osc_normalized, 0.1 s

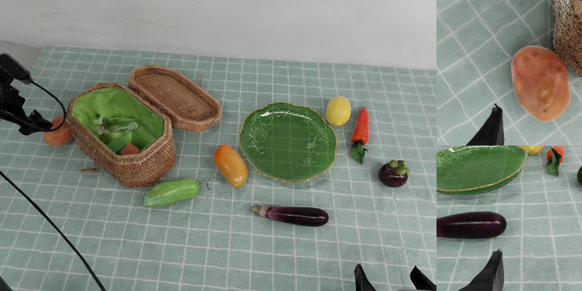R 168 -279 117, 92 10 -38, 7 -99 -9, 99. L 440 472 142, 43 -19 -88, -55 -83 -9, 96. Camera -14 3 739, 56 6 -82, 10 -99 0

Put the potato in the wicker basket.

[0.000, 0.000, 0.000, 0.000, 0.000, 0.000, -1.00, 0.008, 0.013, -0.014, -0.005, -0.001, -0.004, -0.94]
